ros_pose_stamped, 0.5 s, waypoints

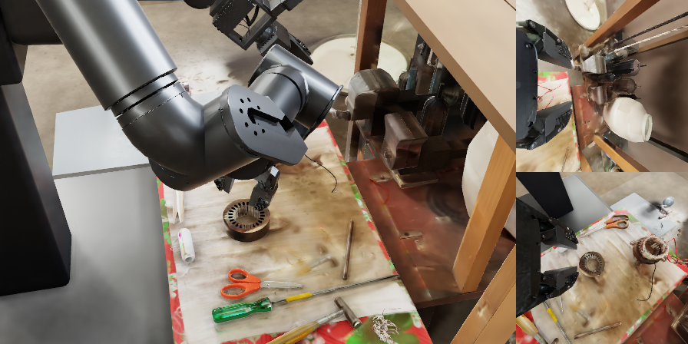R 231 -65 120, -14 28 -95, 78 -56 -28, 43. L 460 222 176, 73 -9 -67, -12 -99 -1, 77. Camera 102 -855 923, 15 72 -68, 98 -20 0
right_pose: {position: {x: 0.2307, y: -0.0650, z: 0.1200}, orientation: {x: -0.884, y: -0.440, z: 0.001, w: 0.158}}
right_gripper: {position: 0.0427}
left_pose: {position: {x: 0.4595, y: 0.2223, z: 0.1760}, orientation: {x: 0.913, y: -0.058, z: 0.403, w: 0.022}}
left_gripper: {position: 0.0774}

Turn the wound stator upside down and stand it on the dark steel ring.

right_pose: {position: {x: 0.2695, y: -0.1362, z: 0.1938}, orientation: {x: -0.873, y: -0.300, z: -0.001, w: 0.384}}
right_gripper: {position: 0.0334}
left_pose: {position: {x: 0.3949, y: 0.1693, z: 0.1602}, orientation: {x: 0.983, y: -0.024, z: 0.183, w: 0.010}}
left_gripper: {position: 0.0366}
